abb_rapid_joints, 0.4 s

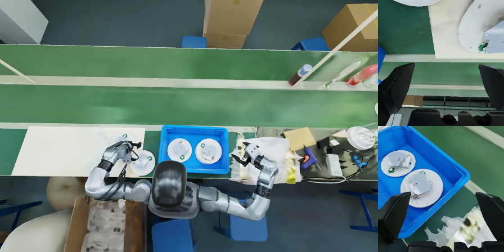R joints 25 -78 -51 3 50 22 78, 226 -303 228, 54 60 -59, 73 -68 -2, 82. L joints -124 111 -127 -16 68 -39 -15, 253 282 104, 48 -1 -88, 1 100 -1, 81. Camera 50 -43 1041, 33 0 -94, 6 -100 2
T_ROB_R: MoveAbsJ [24.9,-77.6,-50.9,3.2,50.1,21.5,78.5], vmax, fine, tool0;
T_ROB_R: g_MoveTo 81.8;
T_ROB_L: MoveAbsJ [-123.7,110.8,-126.8,-16.5,67.9,-39.5,-15.4], vmax, fine, tool0;
T_ROB_L: g_MoveTo 81.1;

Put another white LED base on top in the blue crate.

T_ROB_L: MoveAbsJ [-117.6,108.6,-131.2,4.2,73.6,-37.5,0.4], vmax, fine, tool0;
T_ROB_L: g_MoveTo 81.8;
